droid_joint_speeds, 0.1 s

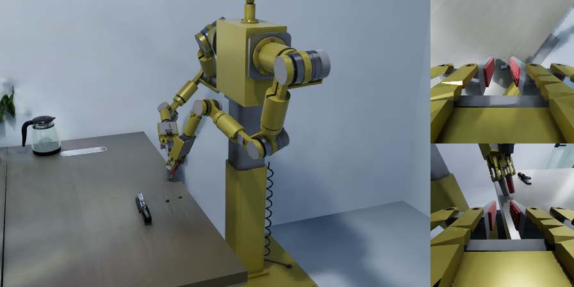R joints -120 50 -107 93 -62 56 -122, 257 -249 64, 15 93 -34, 99 -16 -1, 24. L joints -86 -114 166 -86 20 84 -21, 307 -98 30, 27 -35 -90, -79 -62 0, 28. Torso joints 265. Base. Camera 814 1781 872, -33 -88 -34, -94 35 0

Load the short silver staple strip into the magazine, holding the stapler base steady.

[0.13, 0.18, -0.08, -0.36, 0.00, 0.10, -0.20, 0.68, 0.00, 0.00, 0.00, 0.32, 0.04, -0.24, -0.22, 0.65, 0.092, 0.000, 0.000, 0.00]
